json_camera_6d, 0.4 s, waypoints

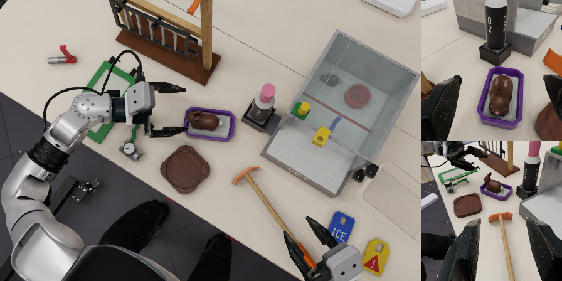R 148 149 653, -50 -73 47, 87 -45 22, 43. L -59 -62 781, 96 -3 27, 10 97 -23, 77. Camera 849, 0 -24 -97
{"right": {"position": [0.148, 0.149, 0.653], "rotation": [-0.056, -0.519, -0.853, 0.866, -0.451, 0.218], "gripper": 0.043}, "left": {"position": [-0.059, -0.062, 0.781], "rotation": [0.256, -0.250, -0.934, 0.098, 0.968, -0.232], "gripper": 0.077}}

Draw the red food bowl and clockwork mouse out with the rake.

{"right": {"position": [0.172, 0.186, 0.695], "rotation": [-0.131, -0.531, -0.837, 0.854, -0.490, 0.177], "gripper": 0.042}, "left": {"position": [-0.059, -0.062, 0.781], "rotation": [0.256, -0.249, -0.934, 0.099, 0.968, -0.231], "gripper": 0.076}}
